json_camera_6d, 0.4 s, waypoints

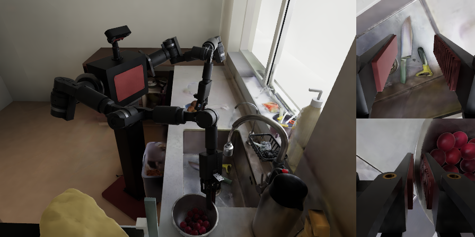R 130 345 857, 2 99 15, -80 11 -59, 9. L 126 -13 1262, -10 85 52, 49 -41 77, 42. Camera 824, 0 -82 -57
{"right": {"position": [0.130, 0.345, 0.857], "rotation": [0.597, 0.114, -0.794, -0.802, 0.106, -0.588], "gripper": 0.009}, "left": {"position": [0.126, -0.013, 1.262], "rotation": [-0.867, -0.327, 0.375, 0.488, -0.410, 0.771], "gripper": 0.042}}

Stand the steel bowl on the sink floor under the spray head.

{"right": {"position": [0.130, 0.341, 0.854], "rotation": [0.597, 0.114, -0.794, -0.802, 0.106, -0.588], "gripper": 0.000}, "left": {"position": [0.126, -0.013, 1.261], "rotation": [-0.867, -0.327, 0.375, 0.488, -0.410, 0.771], "gripper": 0.044}}
